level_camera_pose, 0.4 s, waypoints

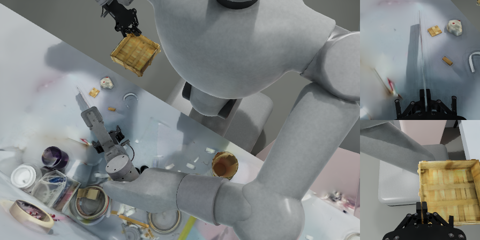R -141 890 582, 59 71 -38, -53 0 -85, 2. L -226 920 245, -39 71 59, 83 0 55, 2. Camera 952, 0 95 30, 100 0 0
R465722396559571462447500415002 L443730311461571559583500555002

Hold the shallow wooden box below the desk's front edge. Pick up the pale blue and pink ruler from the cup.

R465722395559571462446500416000 L444731313461571559583500555000
